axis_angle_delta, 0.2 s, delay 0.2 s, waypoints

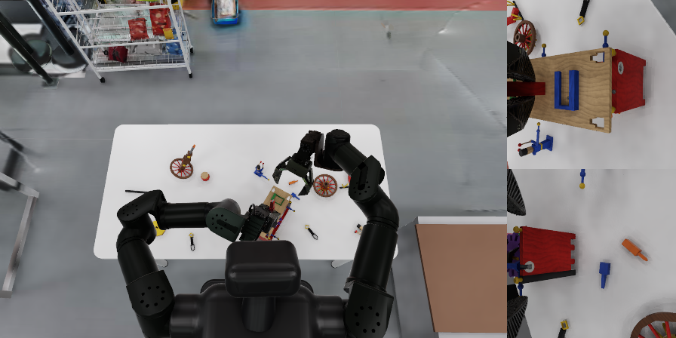R 431 -108 113, -43 26 -86, -51 -86 0, 88. L 346 -46 164, 45 -25 -86, 49 87 0, 16. Camera 29 1 1346, 37 1 -93, 1 -100 -1

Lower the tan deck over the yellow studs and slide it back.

right position: 0.0 -0.1 0.0; rotation: -0.19 0.80 -0.57 0.4; gripper: 8.7
left position: -0.2 -0.8 -1.0; rotation: -0.60 0.47 -0.65 0.2; gripper: 0.0
